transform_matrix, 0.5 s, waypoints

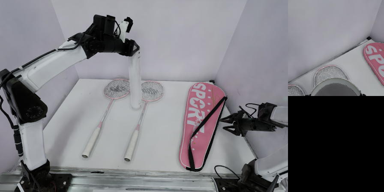R 282 -412 75, 50 56 -66, 44 49 75, 45. L 465 67 404, 77 -55 -33, -58 -81 0, 52. Camera -177 1 658, 75 1 -66, 3 -100 1
right matrix: -0.747 0.439 0.500 0.282 0.665 0.491 0.562 -0.412 0.001 0.752 -0.659 0.075; gripper: 0.045
left matrix: 0.271 -0.580 0.768 0.465 -0.192 -0.815 -0.547 0.067 0.943 0.001 -0.332 0.404; gripper: 0.052

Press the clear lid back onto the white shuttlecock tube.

right matrix: -0.750 0.429 0.504 0.282 0.662 0.494 0.564 -0.412 -0.007 0.756 -0.654 0.075
left matrix: 0.268 -0.581 0.769 0.468 -0.191 -0.814 -0.549 0.066 0.944 0.000 -0.329 0.418; gripper: 0.056
